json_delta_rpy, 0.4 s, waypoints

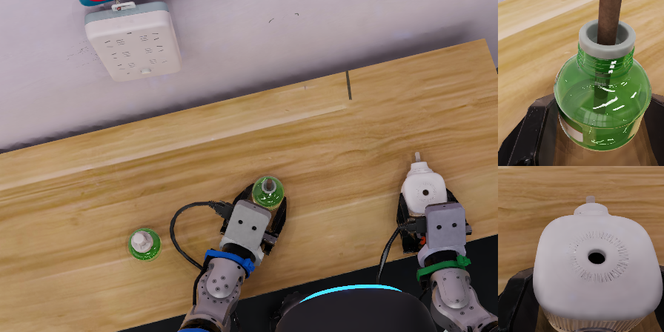R 265 -198 29, 92 4 -40, 7 -100 7, 59. L 281 31 15, 83 -43 -36, -46 -89 1, 46. Camera 70 68 1067, 24 -1 -97, -6 -100 0

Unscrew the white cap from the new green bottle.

{"right": {"position": {"x": -3.9, "y": 2.2, "z": -4.0}, "rotation": {"roll": -0.3, "pitch": 1.0, "yaw": 0.5}, "grip": 0.99}, "left": {"position": {"x": -2.0, "y": 0.1, "z": -2.0}, "rotation": {"roll": 0.2, "pitch": 0.4, "yaw": -0.5}, "grip": 0.90}}
